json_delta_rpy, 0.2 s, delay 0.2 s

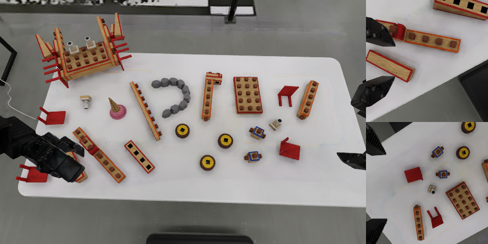R 391 -303 254, 29 0 -96, 83 -49 25, 103. L 348 430 76, 0 0 -100, -86 51 0, 55. Camera 213 86 740, 39 1 -92, 2 -100 0

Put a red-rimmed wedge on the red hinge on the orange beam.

{"left": {"position": {"x": -4.4, "y": 2.0, "z": -6.1}, "rotation": {"roll": 0.3, "pitch": -0.1, "yaw": -6.3}}}
